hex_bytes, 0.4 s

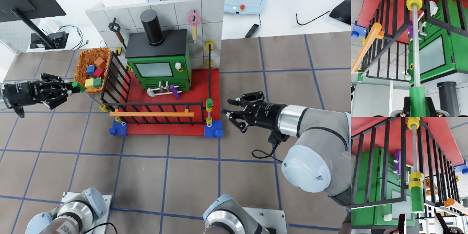R 81 569 264, -71 50 49, -56 1 -83, 36. L -414 473 329, 78 50 39, -44 -1 90, 20. Camera 895, -15 91 38, 99 16 0

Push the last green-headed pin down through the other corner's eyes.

80080080080080080095E8B380C864800800800FFF
